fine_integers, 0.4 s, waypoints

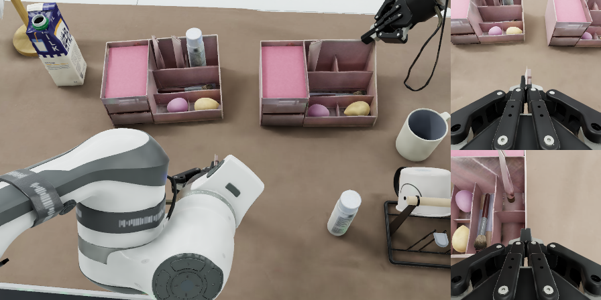R 740 -228 118, -4 64 -77, 100 6 0, 3. L 347 75 185, 74 4 -68, 7 -100 2, 3. Camera -5 -3 863, 50 8 -86, 9 -99 -4
74038,-22794,11757,-17516,-18676,-6385,311,34713,7497,18476,-28669,-1098,-12604,325

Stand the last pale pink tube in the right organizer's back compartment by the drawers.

74035,-22818,11750,-17521,-18682,-6389,12,48661,-2188,23137,-29184,435,-12039,35
